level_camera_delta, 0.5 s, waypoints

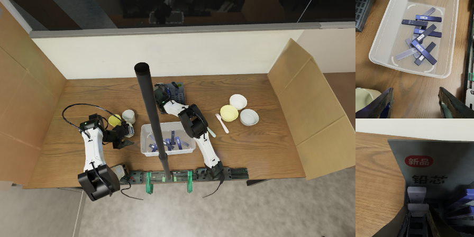R -117 919 691, -12 58 81, 99 -2 16, 18. L -251 826 330, 63 75 21, 31 0 -95, 53. Camera 1007, 0 88 48, 100 0 0

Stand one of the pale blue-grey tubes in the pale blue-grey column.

R493496502502498502486 L500500500500500500501
